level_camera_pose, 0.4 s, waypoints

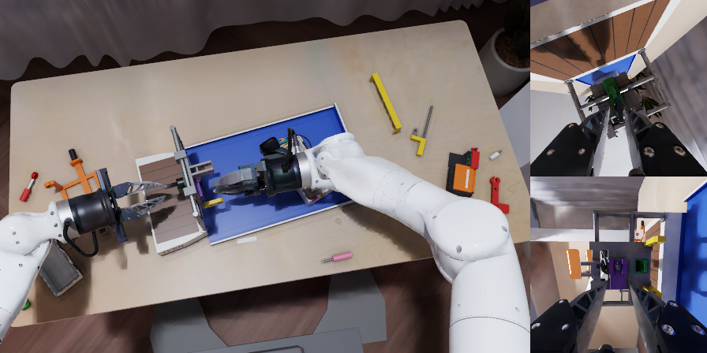R -88 857 258, -98 1 -18, 1 100 0, 38. L -217 852 252, 88 27 40, -27 -40 87, 18. Camera 999, 0 95 32, 100 0 0
R478714315402501482501600500038 L446713313588527540473460587018

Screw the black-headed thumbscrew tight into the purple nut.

R478714315402501481501600500037 L448713314589528536471472592018
